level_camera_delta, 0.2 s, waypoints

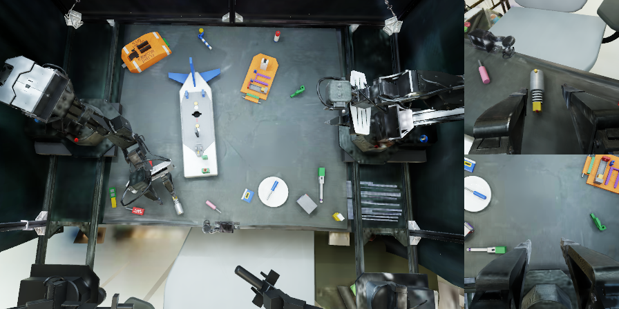R 256 718 237, -46 89 1, 2 0 100, 33. L -206 908 23, 44 44 -78, -89 12 -44, 38. Camera 963, 0 98 18, 100 0 0

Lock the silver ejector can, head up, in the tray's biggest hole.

R500500500500500500501 L510499519500501516494
